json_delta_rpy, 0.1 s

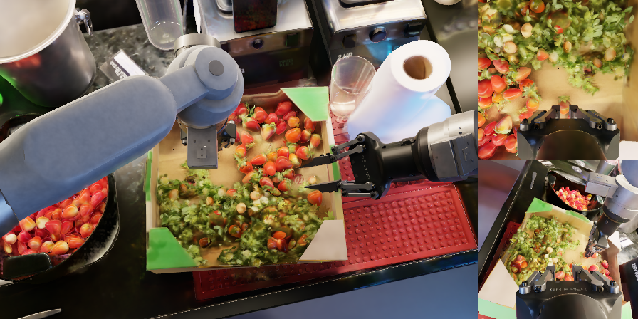R 402 -158 141, 24 71 -66, 94 0 34, 28. L 535 -30 14, 11 -2 -99, 22 97 0, 15. Camera 229 -10 755, 35 -8 -94, -25 -97 -1

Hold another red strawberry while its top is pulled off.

{"right": {"grip": 0.28}, "left": {"grip": 0.12}}
